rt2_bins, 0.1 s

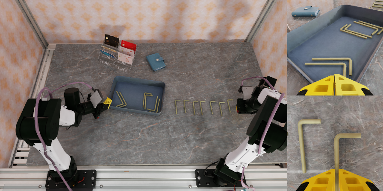R 304 -456 26, 26 1 -97, -1 -100 -1, 4. L 336 169 55, 48 -80 -36, -87 -49 -6, 0. Camera -149 9 952, 50 0 -87, -1 -100 0

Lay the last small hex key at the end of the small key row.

0 128 128 126 128 128 128 255 128 128 128 128 128 128 255
